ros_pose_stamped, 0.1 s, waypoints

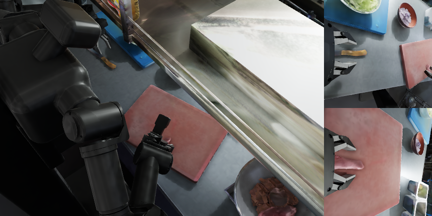R 268 -184 36, 55 21 -81, 36 -93 0, 71. L 346 394 104, 5 -46 -89, -100 -9 -1, 52. Camera -113 -656 1171, 36 45 -82, 78 -62 0
right_pose: {position: {x: 0.2680, y: -0.1838, z: 0.0360}, orientation: {x: -0.935, y: -0.175, z: -0.303, w: 0.058}}
right_gripper: {position: 0.0713}
left_pose: {position: {x: 0.3459, y: 0.3940, z: 0.1040}, orientation: {x: 0.718, y: -0.654, z: 0.177, w: 0.157}}
left_gripper: {position: 0.0520}

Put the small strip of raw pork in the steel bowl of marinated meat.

right_pose: {position: {x: 0.2676, y: -0.1843, z: 0.0340}, orientation: {x: -0.935, y: -0.176, z: -0.301, w: 0.057}}
right_gripper: {position: 0.0580}
left_pose: {position: {x: 0.3456, y: 0.3937, z: 0.1047}, orientation: {x: 0.720, y: -0.652, z: 0.176, w: 0.159}}
left_gripper: {position: 0.0522}
